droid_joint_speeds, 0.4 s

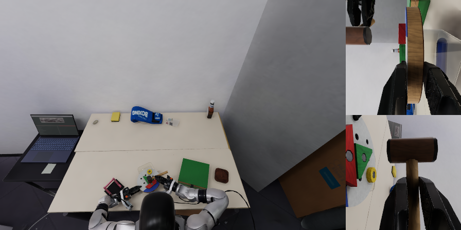R joints -61 -59 87 -30 -25 16 -20, 262 41 154, 46 89 -4, 5 2 100, 13. L joints -19 56 -33 32 84 -53 68, 238 148 65, 41 -91 0, 0 0 -100, 16. Camera -62 -44 1023, 69 -2 -73, -3 -100 0

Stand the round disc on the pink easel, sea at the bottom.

[-0.13, 0.09, -0.28, 0.39, 0.69, -0.22, 0.13, 1.00, 0.26, 0.36, 0.26, -0.38, -0.26, 0.08, -0.24, 1.00]
